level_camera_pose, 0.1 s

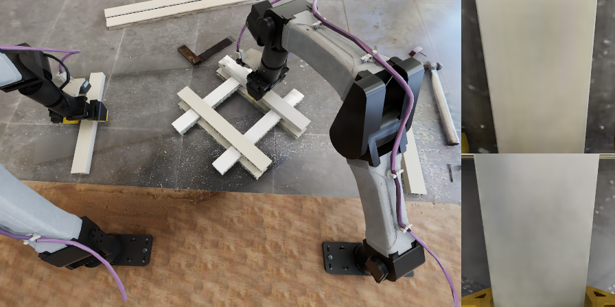R 86 523 390, -7 99 8, 72 0 70, 40. L -451 558 318, 1 100 10, 100 -2 6, 79. Camera 573, -1 94 34, 100 2 0
R522631348493599508572500570040 L387640330501600510600498506079

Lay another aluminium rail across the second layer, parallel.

R520632348489599510571501570000 L387643330501599511600499506078
